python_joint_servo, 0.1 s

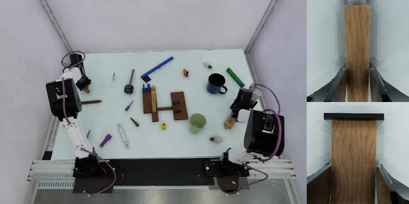R joints -15 87 28 17 20 17, 315 -442 19, 59 -51 -62, -66 -75 0, 40. L joints 13 124 91 -31 -16 -29, 466 438 20, 35 35 -87, 71 -71 0, 21. Camera -185 7 961, 50 2 -87, 0 -100 -3
right.servo_j([-0.263, 1.524, 0.492, 0.300, 0.353, 0.291])
right.gripper.move(0.040)
left.servo_j([0.220, 2.167, 1.587, -0.541, -0.281, -0.506])
left.gripper.move(0.021)

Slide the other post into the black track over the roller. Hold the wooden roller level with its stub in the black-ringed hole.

right.gripper.move(0.000)
left.servo_j([0.214, 2.130, 1.673, -0.668, -0.283, -0.507])
left.gripper.move(0.000)
